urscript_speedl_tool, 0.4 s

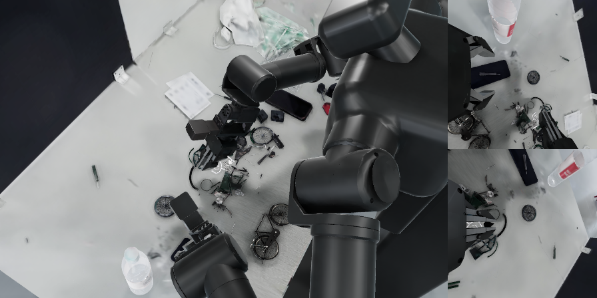R -53 1008 610, -45 87 -22, -44 0 90, 13. L -70 968 352, -27 90 35, 79 0 62, 80. Camera 1071, 0 84 55, 100 0 0

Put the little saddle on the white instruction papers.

speedl(in_tool([0.001, -0.005, 0.000, 0.01, 0.00, 0.01]), a=5) # right
rq_move(240) # right
speedl(in_tool([0.010, 0.000, -0.022, 0.00, 0.00, 0.00]), a=5) # left
rq_move(63) # left
